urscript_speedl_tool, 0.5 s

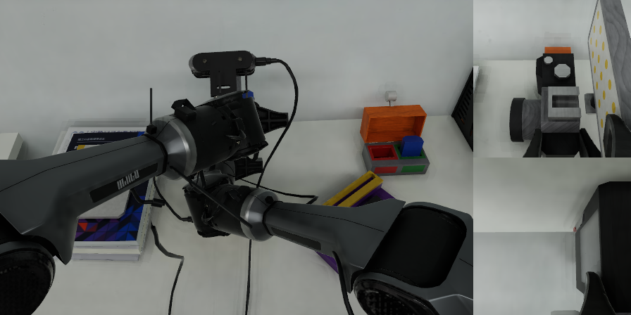R -53 519 483, -1 50 86, -100 -1 -1, 38. L -17 424 469, 0 65 76, 100 -1 0, 14. Camera 581, -3 74 67, 100 4 0

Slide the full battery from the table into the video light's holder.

speedl(in_tool([-0.003, -0.001, -0.001, 0.00, 0.00, 0.00]), a=5) # right
rq_move(193) # right
speedl(in_tool([-0.003, -0.014, 0.000, 0.00, 0.00, 0.00]), a=5) # left
rq_move(255) # left
